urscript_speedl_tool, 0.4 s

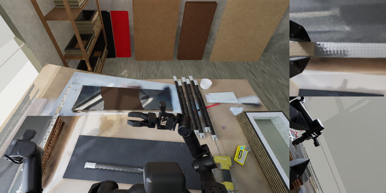R -94 720 448, -99 -13 1, -4 38 93, 61. L -718 985 303, -19 98 11, 98 19 -2, 32. Camera 1185, 0 76 65, 100 0 0

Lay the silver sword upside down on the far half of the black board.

speedl(in_tool([0.000, 0.000, 0.000, 0.00, 0.00, 0.00]), a=5) # right
rq_move(102) # right
speedl(in_tool([0.023, 0.031, -0.026, 0.01, 0.04, -0.05]), a=5) # left
rq_move(255) # left
